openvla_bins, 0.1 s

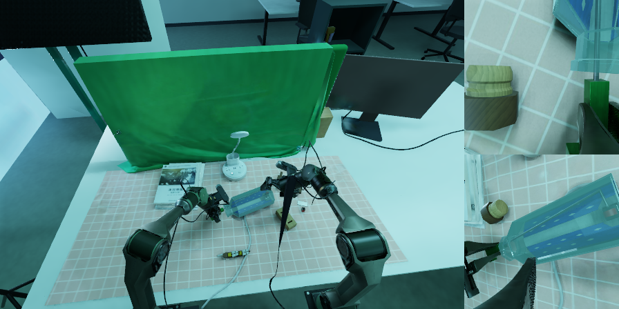R 175 156 858, -48 40 78, 87 33 37, 99. L -68 262 912, 29 52 80, 47 65 -59, 14. Camera 916, -2 -66 -75

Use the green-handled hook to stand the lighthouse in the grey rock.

128 128 128 128 128 128 255 124 130 127 128 128 128 0
